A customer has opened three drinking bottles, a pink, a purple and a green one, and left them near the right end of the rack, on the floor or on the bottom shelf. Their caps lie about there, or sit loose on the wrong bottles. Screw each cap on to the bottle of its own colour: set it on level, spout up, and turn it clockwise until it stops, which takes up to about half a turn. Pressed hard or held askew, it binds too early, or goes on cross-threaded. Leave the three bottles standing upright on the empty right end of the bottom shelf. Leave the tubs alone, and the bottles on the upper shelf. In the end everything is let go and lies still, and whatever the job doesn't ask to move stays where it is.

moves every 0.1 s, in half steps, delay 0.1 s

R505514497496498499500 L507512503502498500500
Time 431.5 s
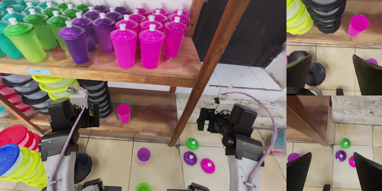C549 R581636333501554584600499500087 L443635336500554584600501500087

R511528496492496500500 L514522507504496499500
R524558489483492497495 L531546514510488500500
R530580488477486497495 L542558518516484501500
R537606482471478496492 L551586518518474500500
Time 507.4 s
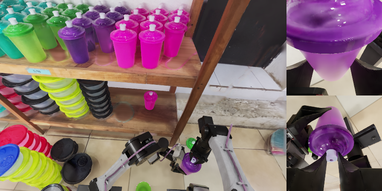C549 R571681299507600499577494436021 L574709297587502451452497413070

R499488504
R499492504 L498508498
R499494504 L496510499
R499496504 L496510499
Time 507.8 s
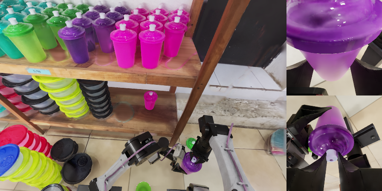C549 R572680299507600499577494436021 L575707297588501452452498412070

R498496502 L495512497
R498496502 L495512497
R498496502 L495512497
L495512497
L495512497
L495512497
L495510497
L495510497
L495510497
L495510497
L496510499
L495510497
L496510499
L496510499
L497510496
R500512500 L497508496
R502524502 L496508499
R502524498500520500490 L498508498
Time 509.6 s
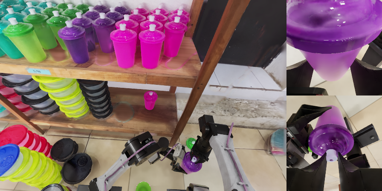C549 R572679299507600500578494437021 L575707298588501453453499412070

R501524494500542500490 L497508496
R498520492500566500490 L497504495
R499518494502584502490
R499516496502596502490
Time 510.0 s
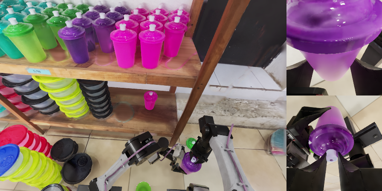C549 R571680299507600500570495429022 L574708297588501452452498412070

R499516496502600502490
R499516496500580502490
R499516496498556500490
R499516496498536500490
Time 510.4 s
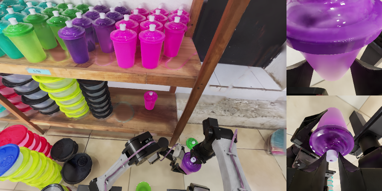C549 R571680299507600500540497408022 L574709297588502452452497412070

R499516494498524500490
R499516494496520501490
R500516492496518501490
R501516494496514501490
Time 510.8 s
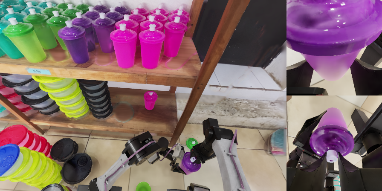C549 R571681299507600499533497406021 L574709297588502452452497412070

R501512494498508500490 L504494501
R499508494 L505492503
R499506494 L505488505
R499504496 L505488505
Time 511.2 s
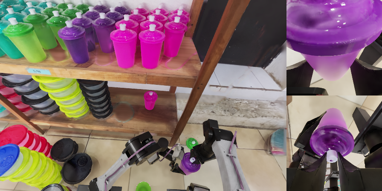C549 R571682299507600499529497404021 L573710297587502451451496413070

R499504496 L505488505
R499504496 L505488505
R499504496 L505488503
R499504496 L505488503
R499502496 L505490505
R499502496 L505490505
L505490503
L505490503
R500502498498498500525 L505490503
R500502498498498500525 L505490505
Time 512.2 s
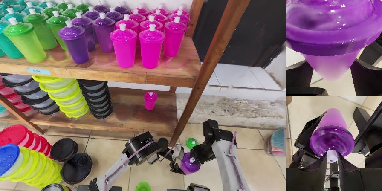C549 R571682299507600498528496404027 L574710297588502452452496412070

R500500502500498500517 L503490504
R503496505 L502492498
R503496505 L501492496
R501494504 L499492496
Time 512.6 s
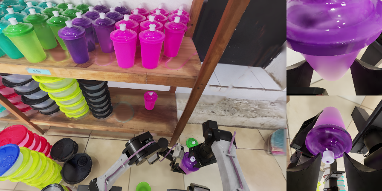C549 R571683298507600497529496404045 L574710298589502454454496411070

R503482504 L500492498
R503470505 L500494498
R503446505504498499500 L500494498
R501428506508494498500 L500494498
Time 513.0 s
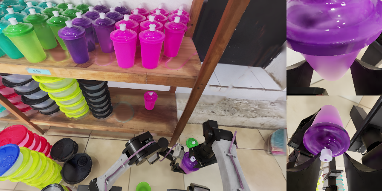C549 R571680297506600495530494405045 L574710298589502454454496411070

R484438493512478498500 L500494498
R468454482516462497500
R448472466520446496500 L491496508500494500490
R439482462524438495500 L481494518500488502490
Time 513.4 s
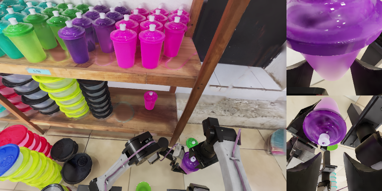C549 R567673294507600499542496409045 L574709298588502453453497412070

R433496453522436496500 L463486536501476504490
R433512444515440495500 L442486557501462506490
R438518447513450495500 L425484583502446508490
R443518453515458495500 L414482597504436507490
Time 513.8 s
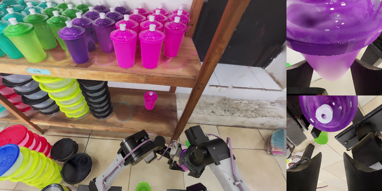C549 R553672285503599514579506439045 L568703303593502464464498407070

R446520458518468496500 L409480605504432507490
R446522464520476498500 L408480609502430508490
R443528469524482497500 L408484609498428509490
R439534472526486497500 L406488609496428509490
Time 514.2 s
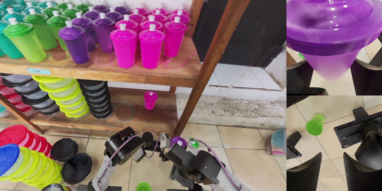C549 R542675275498598522594509466045 L554695319600503496496500400070

R435560473532486495495 L409496611491428506490
R429582472537486492495 L411498612489426504490
R440610478541486490500 L429510619484426499490
R448624486543486489500 L444514624481426496490
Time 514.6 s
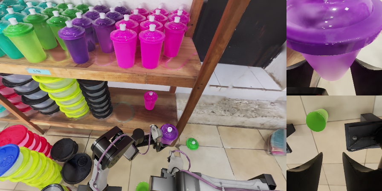C549 R531686268497595532598509485041 L544690334597503526526500403070

R465634499543484489500 L467520637483426495490
R471636506543478489500 L485520652487426497490
R481624518539480490500 L496536660486424501490
R490610529535482491500 L500548657486424503490
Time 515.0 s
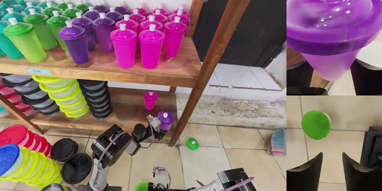C549 R523711264497588547600503500041 L542686355583500556556495417070

R497576535527488494500 L503554653489426504490
R504550538522490496500 L509560643491430506490
R504522530516492497500 L505576613491440506490
R505506524512494498500 L497592586491450506490
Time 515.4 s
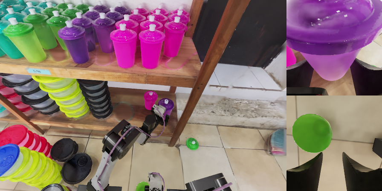C549 R521725266496584554600500506041 L546687380560501580580494440070

R504498518510496500500 L488604550489466508490
R501498516510498500500 L487608525489478508490
R499496515509500502500 L487592507489486508490
R499496515509500502500 L492574502493492506490
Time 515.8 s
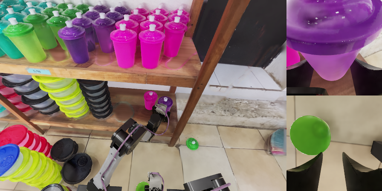C549 R522726267497583556600499508041 L546697389547503588588494454070

R500498512506500501500 L496556499495494505490
R500498508 L498552498493496506490
R501500504 L497554496493496506490
L497554496493496506490
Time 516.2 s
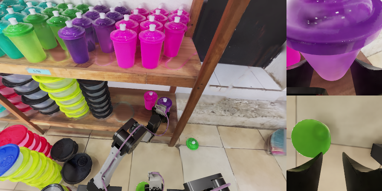C549 R522725269496581558600499508041 L546697390546502589589494454070

L497554496491496506490
L497554496491496506490
L497546495493496506490
L499530496495498503490
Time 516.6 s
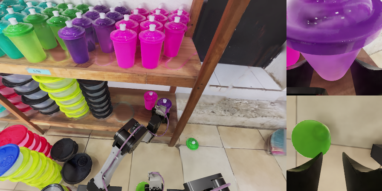C549 R522725269496581558600499508041 L545701390545505589589494455070

L500512498
hold
hold
L498504500
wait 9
L500502498500500502518
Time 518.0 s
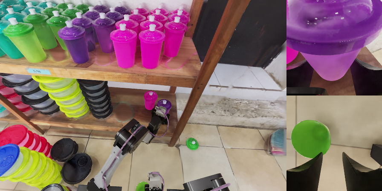C549 R522725269496581558600499508041 L545704389544506589590494456070

L500502498500500502518
L500502498500500500516
L500498500
hold
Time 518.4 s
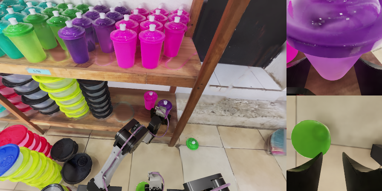C549 R522725269496581558600499508041 L545704389544507589590495456087

hold
hold
R495510507500502500500 L494498491
R489522515 L490498480
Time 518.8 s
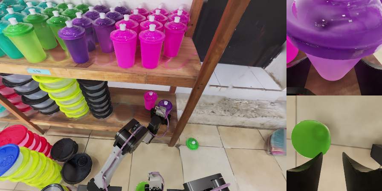C549 R521726269496581558600500508041 L545703389544506590590494456087

R491536526502502498500 L479500459
R497544535 L471494441
R505540534503498493500 L459474431500510502500
R508532529505498493500 L449456429502518500500
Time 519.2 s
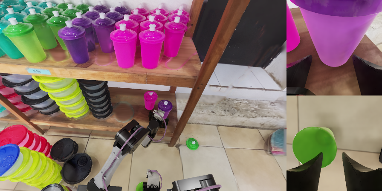C549 R519733273496582557600502504041 L540708381545509589589495456087

R508518519505496493500 L438456445504532499500
R505508513503496495500 L433458463504546501500
R502500512 L426466479505552503500
R500500510 L434470475507558505500
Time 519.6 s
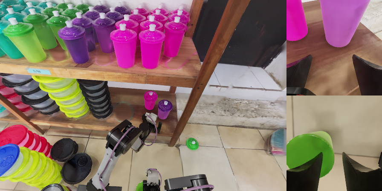C549 R520736275497582557600500506041 L527706375557511581582494443087

R502498508 L439472462509562504500
R501498506 L437476452511564504500
R501498506 L430478447511564502500
R499498506 L425480444511564502500
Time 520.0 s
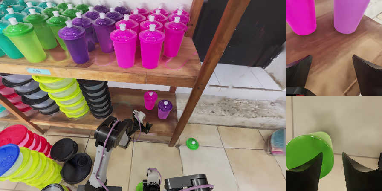C549 R520736275497582557600500506041 L514707373575511565566494425087

R499498506504500499460 L433480444510560500500
R499498504504500499460 L444482444510558500500
R499498504504500499481 L461484449508552500500
R498498502502500500494 L471482459510544500500
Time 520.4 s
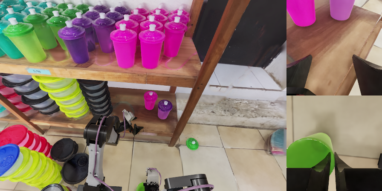C549 R520736275497581558600500506007 L502707367588511546547493412087

R496498503502500502494 L486476474512530500500
R496498503502500502494 L494476483510520500500
L498476492510512500500
L496476499510508500500
